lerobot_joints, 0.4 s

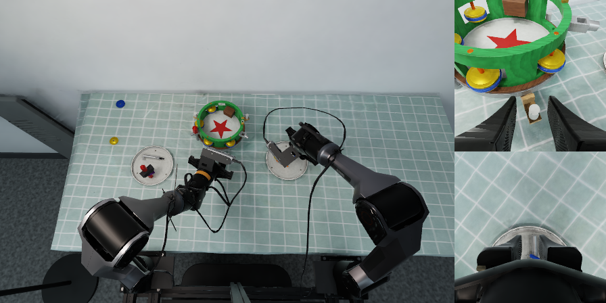R joints 24 111 -71 -26 48 -83, 384 -195 57, 27 -24 -93, -80 -59 -8, 22. L joints -40 100 -33 -26 -31 10, 347 86 74, 77 -30 -57, -36 -93 0, 33. Camera 36 50 851, 39 1 -92, 2 -100 0
{"right_j1.pos": 24.4, "right_j2.pos": 111.5, "right_j3.pos": -71.2, "right_j4.pos": -26.3, "right_j5.pos": 48.2, "right_j6.pos": -83.3, "right_grip.pos": 22, "left_j1.pos": -40.4, "left_j2.pos": 100.4, "left_j3.pos": -33.0, "left_j4.pos": -26.1, "left_j5.pos": -31.1, "left_j6.pos": 10.2, "left_grip.pos": 33}

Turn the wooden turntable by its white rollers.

{"right_j1.pos": 25.1, "right_j2.pos": 113.9, "right_j3.pos": -71.5, "right_j4.pos": -28.6, "right_j5.pos": 49.5, "right_j6.pos": -84.3, "right_grip.pos": 22, "left_j1.pos": -40.4, "left_j2.pos": 100.4, "left_j3.pos": -33.0, "left_j4.pos": -26.1, "left_j5.pos": -31.1, "left_j6.pos": 10.2, "left_grip.pos": 32}
